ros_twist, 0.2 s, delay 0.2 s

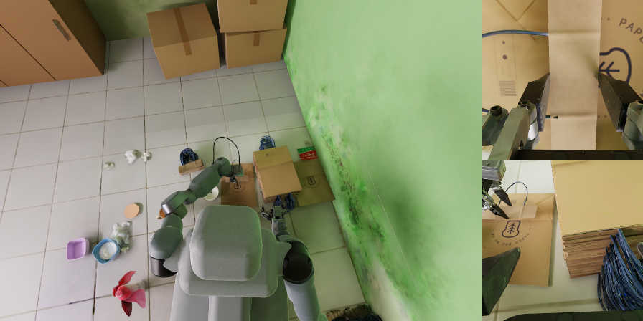R 295 -211 228, 80 11 -59, 14 -99 0, 101. L 504 -3 50, 10 -27 -96, -99 -7 -8, 44. Camera -11 -21 1550, 40 -1 -92, 3 -100 2

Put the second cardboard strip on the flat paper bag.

right_twist: {linear: {x: 0.000, y: 0.000, z: 0.000}, angular: {x: 0.00, y: 0.00, z: 0.00}}
right_gripper: {position: 0.101}
left_twist: {linear: {x: -0.003, y: -0.009, z: -0.030}, angular: {x: 0.00, y: 0.00, z: 0.00}}
left_gripper: {position: 0.037}
